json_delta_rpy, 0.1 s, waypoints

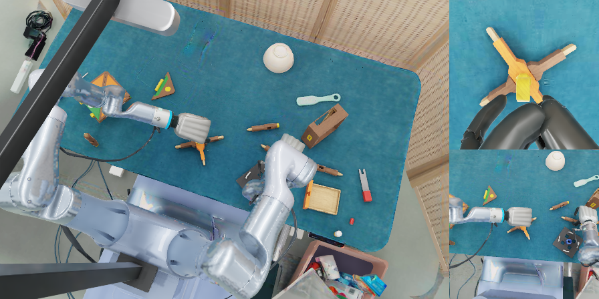R 412 -242 41, 11 47 -87, 98 -22 1, 35, tips -22 89 120, -41 116 146, -39 76 93, -50 75 74, -64 75 60. L 360 27 82, 0 -1 -100, -1 -100 1, 38, tips 12 92 125, 34 121 150, 30 72 85, 43 79 70, 57 75 56. Camera 7 -193 1224, 28 10 -95, 34 -94 0

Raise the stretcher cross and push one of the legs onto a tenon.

{"right": {"position": {"x": -0.7, "y": 2.6, "z": -9.5}, "rotation": {"roll": 0.1, "pitch": 0.3, "yaw": 0.0}, "grip": 0.36, "thumb": {"thumb_x": 0.5, "thumb_y": 0.7, "thumb_z": -1.4}, "index": {"index_x": 0.1, "index_y": -1.7, "index_z": -0.5}}, "left": {"position": {"x": -0.8, "y": -0.4, "z": -9.2}, "rotation": {"roll": -0.1, "pitch": -0.1, "yaw": 0.1}, "grip": 0.33, "thumb": {"thumb_x": -0.2, "thumb_y": 0.5, "thumb_z": -0.8}, "index": {"index_x": 0.0, "index_y": -1.1, "index_z": -0.2}, "ring": {"ring_x": 0.0, "ring_y": 0.0, "ring_z": -0.1}}}
